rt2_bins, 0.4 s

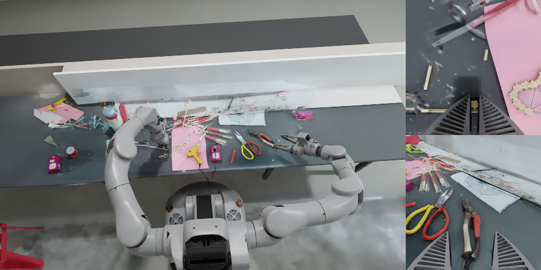R 527 -465 86, 58 55 -60, 69 -72 1, 69. L 585 216 17, 7 -2 -100, -29 -96 0, 10. Camera -81 0 1358, 47 -2 -88, -7 -100 -2

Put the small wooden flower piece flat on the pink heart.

0 128 128 128 128 128 128 106 129 128 147 128 128 128 240
